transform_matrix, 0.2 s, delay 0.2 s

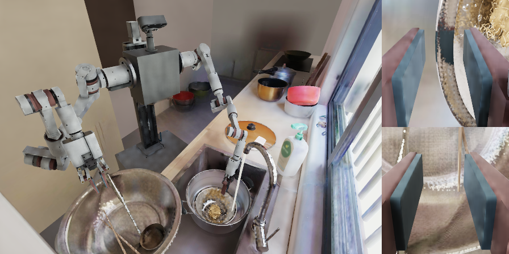R 476 -536 195, 24 1 -97, 0 -100 -1, 25. L 637 -33 -118, 8 -42 -90, 16 -89 43, 23. Camera 979 -579 713, -61 55 -56, 67 74 0
right matrix: 0.970 -0.001 0.245 0.476 -0.003 -1.000 0.008 -0.536 0.245 -0.008 -0.970 0.195; gripper: 0.025
left matrix: 0.984 0.161 0.080 0.637 0.179 -0.890 -0.420 -0.033 0.004 0.427 -0.904 -0.118; gripper: 0.023

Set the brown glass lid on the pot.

right matrix: 0.970 0.000 0.244 0.476 -0.002 -1.000 0.008 -0.536 0.244 -0.008 -0.970 0.195
left matrix: 0.985 0.154 0.083 0.639 0.175 -0.892 -0.417 -0.030 0.010 0.425 -0.905 -0.095; gripper: 0.040
